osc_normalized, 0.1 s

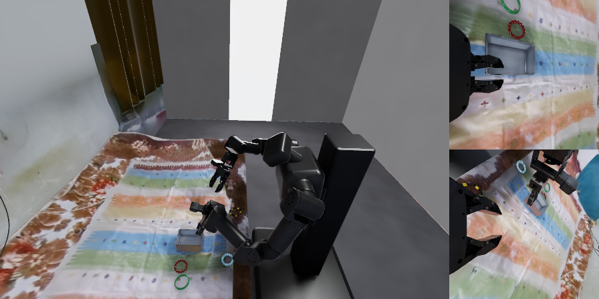R 421 -217 187, 44 39 -81, 65 -76 -1, 30. L 491 25 70, 46 -1 -89, -1 -100 1, 2. Camera 283 825 1173, 5 -84 -54, -100 -6 0

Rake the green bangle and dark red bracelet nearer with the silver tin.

[0.000, 0.000, 0.000, 0.000, 0.000, 0.000, 0.28, 0.000, 0.000, 0.000, 0.000, 0.000, 0.000, 1.00]
